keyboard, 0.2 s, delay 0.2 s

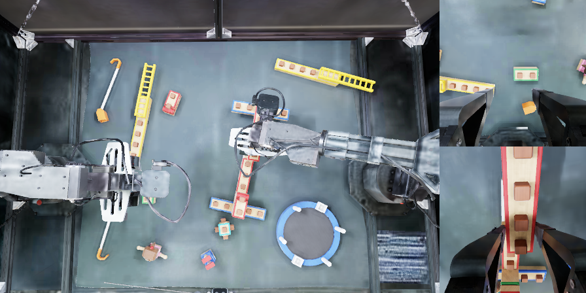R 89 773 83, -1 100 1, 99 1 -16, 30. L -189 649 -3, 17 99 0, -1 1 -100, 43. Camera 853, -1 99 11, 100 1 0

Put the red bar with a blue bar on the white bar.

R> a2 f5 w2 e1 x30
